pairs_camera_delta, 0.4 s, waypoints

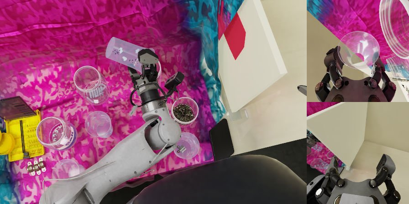R 427 -80 743, -58 -67 46, 80 -58 17, 121. L -48 -134 861, -30 -94 18, -51 32 80, 86. Camera 1046, 0 -25 -97

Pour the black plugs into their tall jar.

L: position x=-2 y=+30 z=-11 rotation rx=-5.1 ry=+23.7 rz=-4.2 grip=-11
